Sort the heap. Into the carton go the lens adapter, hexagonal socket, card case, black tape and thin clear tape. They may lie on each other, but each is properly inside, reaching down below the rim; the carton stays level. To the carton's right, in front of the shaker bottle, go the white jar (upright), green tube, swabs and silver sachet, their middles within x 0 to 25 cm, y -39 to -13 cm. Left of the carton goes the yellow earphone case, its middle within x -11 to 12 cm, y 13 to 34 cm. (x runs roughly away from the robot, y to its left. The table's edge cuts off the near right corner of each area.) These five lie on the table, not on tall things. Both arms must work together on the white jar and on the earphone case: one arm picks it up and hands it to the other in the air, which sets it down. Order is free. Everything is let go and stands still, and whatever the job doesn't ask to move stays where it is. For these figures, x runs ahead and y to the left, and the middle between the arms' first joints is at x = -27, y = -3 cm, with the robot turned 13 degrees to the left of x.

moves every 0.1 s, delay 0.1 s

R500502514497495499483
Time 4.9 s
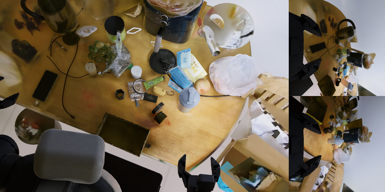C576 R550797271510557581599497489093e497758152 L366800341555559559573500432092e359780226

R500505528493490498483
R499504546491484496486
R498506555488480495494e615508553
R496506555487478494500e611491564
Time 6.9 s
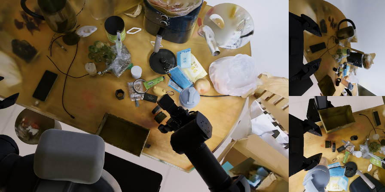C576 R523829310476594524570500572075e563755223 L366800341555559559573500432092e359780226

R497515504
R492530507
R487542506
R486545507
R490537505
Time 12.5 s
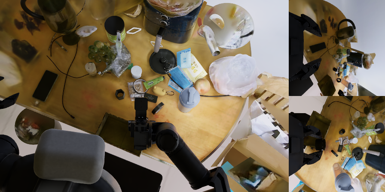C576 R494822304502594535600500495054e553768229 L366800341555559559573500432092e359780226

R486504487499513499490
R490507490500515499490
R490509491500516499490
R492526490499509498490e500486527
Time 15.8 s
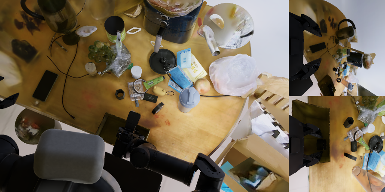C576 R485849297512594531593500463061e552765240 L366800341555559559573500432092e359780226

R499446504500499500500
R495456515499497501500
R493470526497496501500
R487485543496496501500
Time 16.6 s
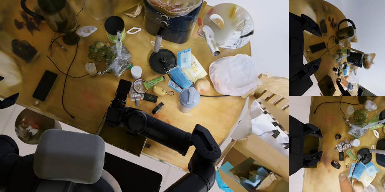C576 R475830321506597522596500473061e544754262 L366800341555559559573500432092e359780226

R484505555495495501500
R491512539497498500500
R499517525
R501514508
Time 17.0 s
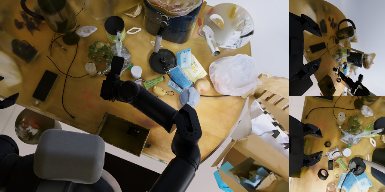C576 R468834340503598518598501478061e531749276 L366800341555559559573500432092e359780226

R501505502
hold
hold
hold
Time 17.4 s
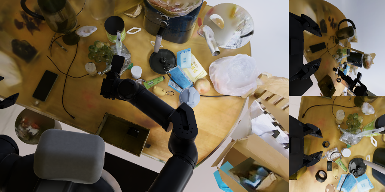C576 R469836341504598517597500477061e528749277 L366800341555559559573500432092e359780226

hold
R501511502
R501522504
R502526503
R502523503499501500500
R502518503
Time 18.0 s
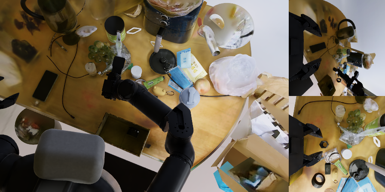C576 R469844343504598517597500478061e525751277 L366800341555559559573500432092e359780226

R502516502
R500513502
R500510501
R500507501
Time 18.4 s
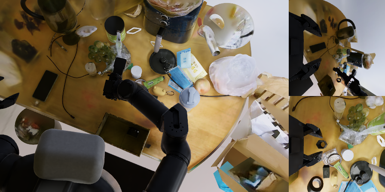C576 R469850344504598517597500477061e522753278 L366800341555559559573500432092e359780226

R501505500e497507497
R501503500e499506497
hold
hold
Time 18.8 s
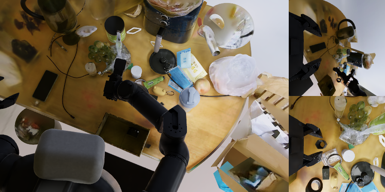C576 R469852344504599517597500477061e521755277 L366800341555559559573500432092e359780226

hold
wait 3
R500500500500500500460
R500500500500500500460
R500500500500500500460
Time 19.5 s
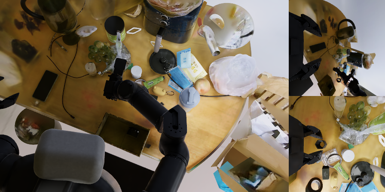C576 R469852344504599517597500477046e521755277 L366800341555559559573500432092e359780226

R500500500500500500461
R500500500500500500460
R500500500500500500460
R500487500
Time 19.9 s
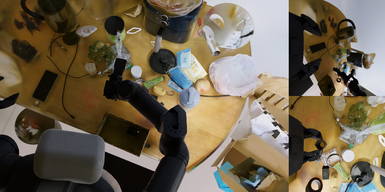C576 R469852344504599517597500477040e522755277 L366800341555559559573500432092e359780226

R500475500
R500460496
R501452489
R500460487
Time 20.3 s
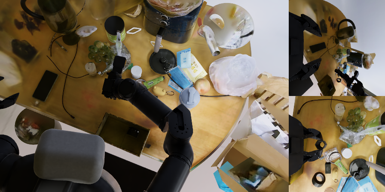C576 R470840342505599516597499477040e526752277 L366800341555559559573500432092e359780226

R499471487
R500486491
R499495497
hold
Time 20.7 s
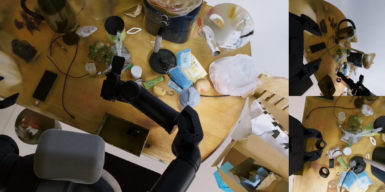C576 R470831338504598517597500477040e532750274 L366800341555559559573500432092e359780226

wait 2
R504497485500502500490
R506494470
R507493452500503501490
R508490442500504501490e534499472
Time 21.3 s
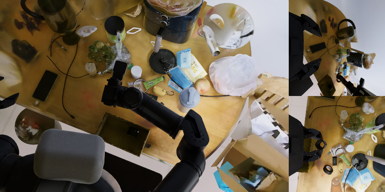C576 R473828327505598517596500473040e540751269 L366800341555559559573500432092e359780226

R508490436499503501490e533495472
R510489436500502499490
R510489437500503500490
R508491435499503501490
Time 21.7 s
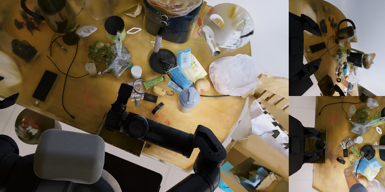C576 R477823306506598517594500467040e550751258 L366800341555559559573500432092e359780226

R507499447499503500490e518490481
R506506457499502500490e512493486
R504527475
R501546487
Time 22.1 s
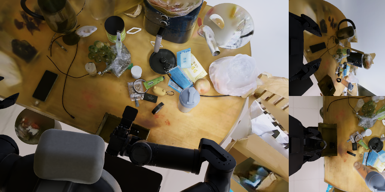C576 R480824287506598517593501463040e557750250 L366800341555559559573500432092e359780226

R502550493
R500544494
R500533497
R500525497e495503505
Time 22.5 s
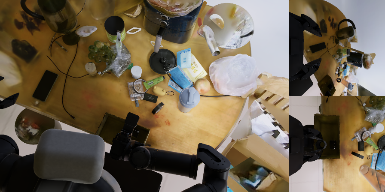C576 R480842285506598517593500462040e555755247 L366800341555559559573500432092e359780226

R500518499e496500507
R500514499
R500510499
R499508499
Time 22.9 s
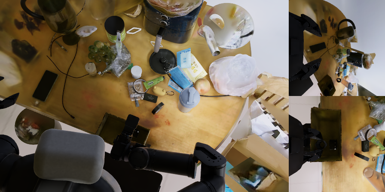C576 R480849285507598516593500463040e554756249 L366800341555559559573500432092e359780226

R499505499
R499503499
hold
Re499497504
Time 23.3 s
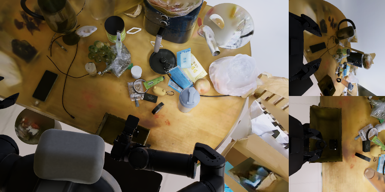C576 R480850284507598516593500462040e554757249 L366800341555559559573500432092e359780226

R499501500500499500518
R500500500500499500518e500502498
R499500500500500500516e500503497
R501501500500501500507
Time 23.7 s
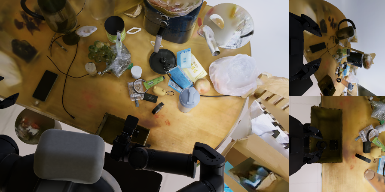C576 R480850284506599516593500463053e553757249 L366800341555559559573500432092e359780226

hold
hold
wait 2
R500485500
R500470500
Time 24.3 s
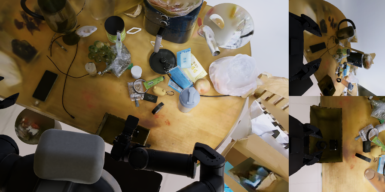C576 R480850284507599516593500463057e554756249 L366800341555559559573500432092e359780226

R500455504501496501500
R502449507501492501500
R511459520501485502500
R518472530502478503500
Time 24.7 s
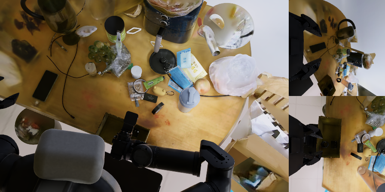C576 R480834285503599515596501473057e558748249 L366800341555559559573500432092e359780226

R528483541503478502500
R531488545502479501500
R534490547502479501500
R533490549502477502500
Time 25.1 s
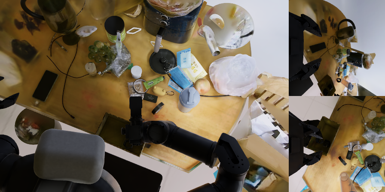C576 R490828298493599515600506508057e563733251 L366800341555559559573500432092e359780226

R532491548502477502500
R531491546502478502500
R526492539501481501500e490496516
R521493533501483501500e491501513
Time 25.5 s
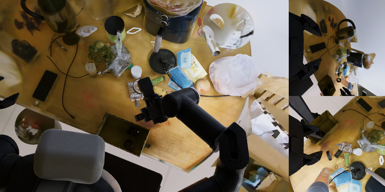C576 R502825315484598512590509542057e560725258 L366800341555559559573500432092e359780226

R514496528501484503500
R514497524501484502500
R514497523501483501500
R515498522501482501500
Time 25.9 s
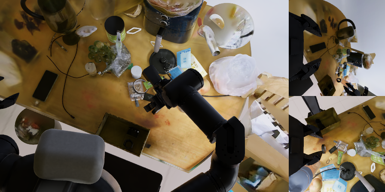C576 R508823326478597508576512564057e557723263 L366800341555559559573500432092e359780226

R523502529500483501500
R531505537500485501500
R532513536500481500500
R528520532500477501500e477523520
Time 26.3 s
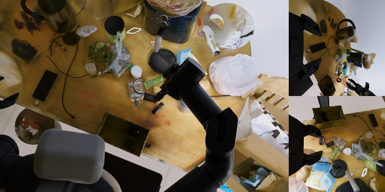C576 R517824340473596503556513582057e551722268 L366800341555559559573500432092e359780226

R517526519499485500500e480529515
R507530509499495500500
R498517503
R500506500
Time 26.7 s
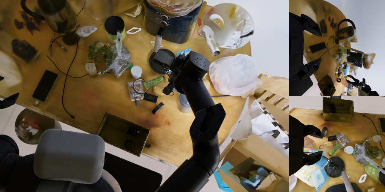C576 R522833347472596497539514591057e544730274 L366800341555559559573500432092e359780226

hold
hold
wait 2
R495513500
R491526499
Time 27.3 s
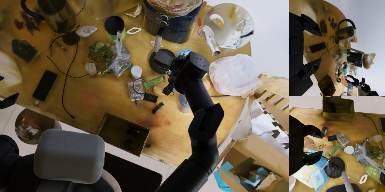C576 R523834348472596497539514591057e543732275 L366800341555559559573500432092e359780226

R489534498
R490533498
R493526498
R494520498
